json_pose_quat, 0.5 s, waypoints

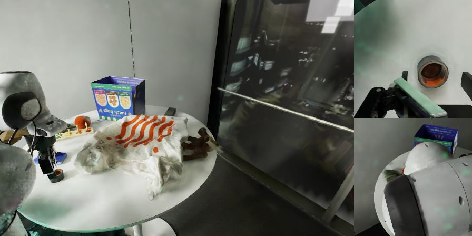R 236 215 43, 0 2 -100, 58 81 2, 75. Camera -23 -373 497, 82 36 -44, 41 -91 2
{"arm": {"position": [0.236, 0.215, 0.043], "rotation": [0.000, -0.305, -0.952, -0.008], "gripper": 0.075}}

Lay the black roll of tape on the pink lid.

{"arm": {"position": [0.238, 0.214, 0.020], "rotation": [0.000, -0.308, -0.951, -0.003], "gripper": 0.074}}
